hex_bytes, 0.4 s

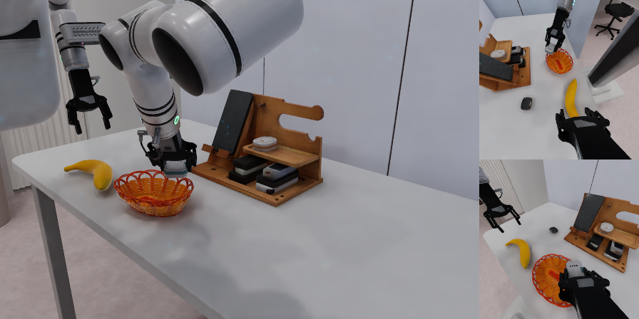R -123 278 702, 2 77 63, 100 0 -3, 43. L -347 253 892, 26 91 -33, -79 0 -61, 61. Camera 371, 0 35 94, 100 0 0

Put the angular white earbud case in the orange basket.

6E36ED88388F80E74189E800800800800800800004
